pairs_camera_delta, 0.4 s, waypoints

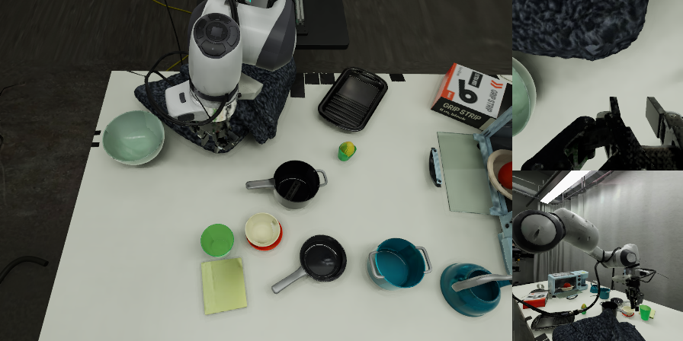R -109 -64 787, -16 39 91, 86 50 -7, 31. Camera 840, 1 -45 -89

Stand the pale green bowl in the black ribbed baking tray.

position x=-148 y=-20 z=+49 rotation rx=+3.7 ry=-3.3 rz=+0.4 grip=+1
